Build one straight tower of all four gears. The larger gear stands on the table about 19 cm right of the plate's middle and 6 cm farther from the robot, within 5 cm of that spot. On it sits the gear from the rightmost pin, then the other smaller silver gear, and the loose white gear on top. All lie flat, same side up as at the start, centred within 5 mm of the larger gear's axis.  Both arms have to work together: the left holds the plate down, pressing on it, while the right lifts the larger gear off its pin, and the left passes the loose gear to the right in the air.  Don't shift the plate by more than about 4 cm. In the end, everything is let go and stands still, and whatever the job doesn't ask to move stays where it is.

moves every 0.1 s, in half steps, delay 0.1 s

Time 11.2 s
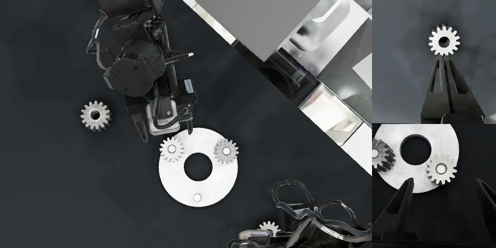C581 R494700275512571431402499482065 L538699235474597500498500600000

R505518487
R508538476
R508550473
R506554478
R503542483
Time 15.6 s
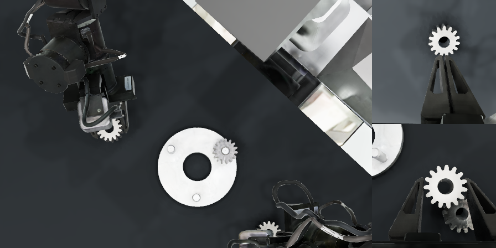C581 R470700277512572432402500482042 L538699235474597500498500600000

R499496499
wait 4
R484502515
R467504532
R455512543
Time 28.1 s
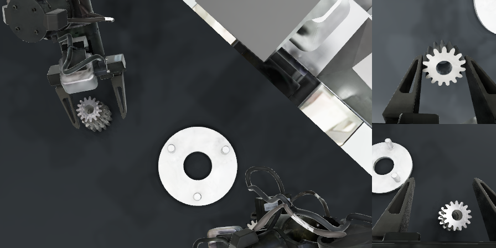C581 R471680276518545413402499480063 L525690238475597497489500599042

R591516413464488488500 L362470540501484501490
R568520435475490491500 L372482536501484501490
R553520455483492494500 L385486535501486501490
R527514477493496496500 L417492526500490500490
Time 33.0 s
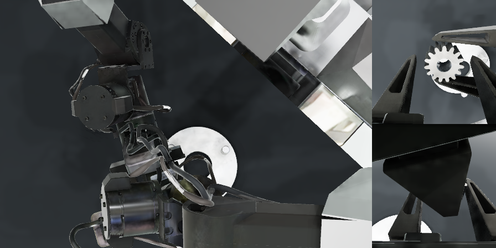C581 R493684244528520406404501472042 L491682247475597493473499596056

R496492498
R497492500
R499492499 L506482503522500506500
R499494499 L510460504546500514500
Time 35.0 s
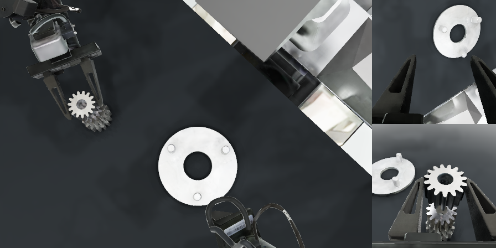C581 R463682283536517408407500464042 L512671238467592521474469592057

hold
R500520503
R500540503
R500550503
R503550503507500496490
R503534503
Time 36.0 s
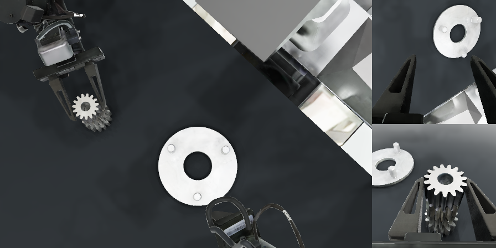C581 R463690283536517408407500464042 L512671238467592521474469592057

R500506500
R500506500
R500506500
R500504500
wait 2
R500502500500500500527
R500502500500500500527
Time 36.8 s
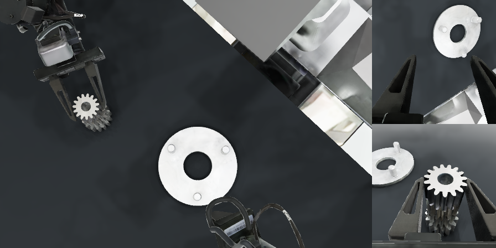C581 R463690283536517408407501464043 L512671238467592521474469592057

R500500500500500500524
R501504501501500499506
hold
hold
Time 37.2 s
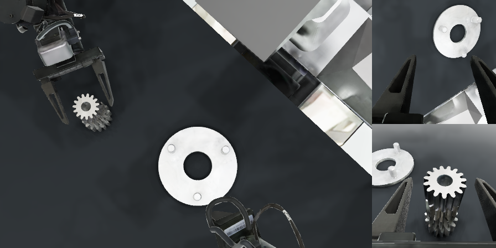C581 R463690283536517408407500464068 L512671238467592521474469592057

hold
R491478522
R482454545
R476438556
R478432552496502504500
R488456531
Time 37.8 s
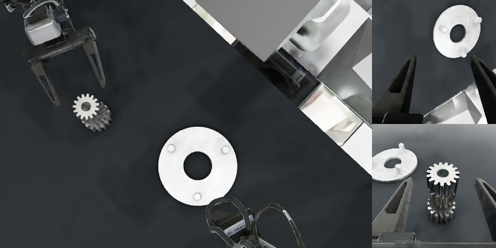C581 R460684291537518409407502463068 L512671238467592521474469592057

R495476513
R503492503
hold
hold
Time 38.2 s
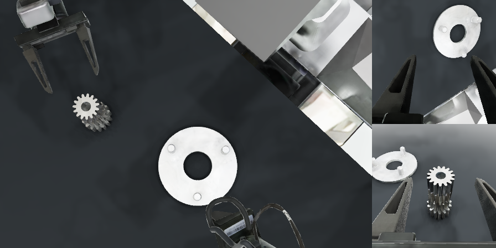C581 R459680293536517408407500464068 L512671238467592521474469592057

hold
hold
hold
hold
hold
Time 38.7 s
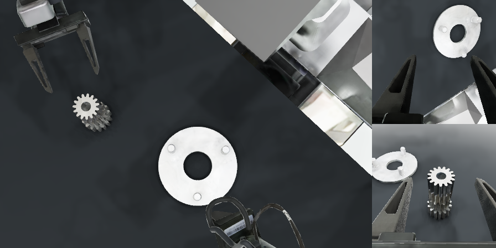C581 R459680294536517408407500464068 L512671238467592521474469592057

hold
hold
hold
hold
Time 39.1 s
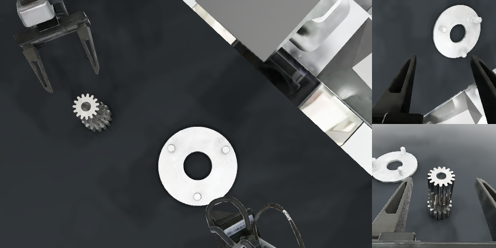C581 R459680294536517408407500464068 L512671238467592521474469592057

hold
hold
hold
hold
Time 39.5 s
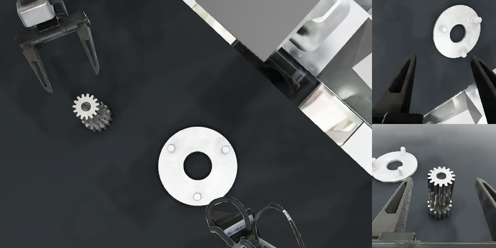C581 R459680294536517408407500464068 L512671238467592521474469592057

hold
hold
hold
hold
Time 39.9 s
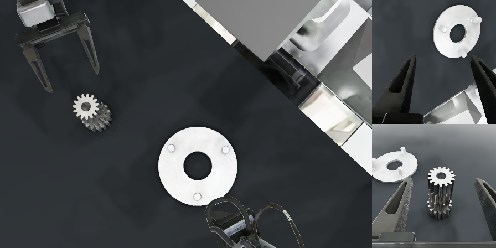C581 R459680294536517408407500464068 L512671238467592521474469592057

done
